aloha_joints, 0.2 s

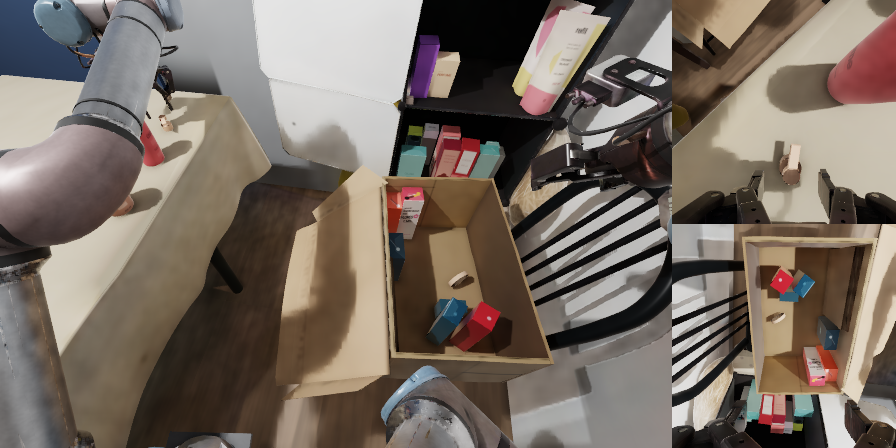R joints 45 -126 111 -93 -71 -40, 370 -314 229, 45 1 -89, 2 100 2, 88. L joints 97 -43 36 -82 -90 -29, 777 480 59, 0 0 -100, -60 80 0, 53. Camera 72 -12 559, 57 3 -82, 2 -100 -2
[1.694, -0.746, 0.626, -1.436, -1.572, -0.507, 0.60, 0.779, -2.200, 1.935, -1.631, -1.242, -0.701, 1.00]

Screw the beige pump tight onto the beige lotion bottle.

[1.693, -0.758, 0.683, -1.481, -1.572, -0.531, 0.60, 0.779, -2.200, 1.935, -1.631, -1.242, -0.701, 1.00]
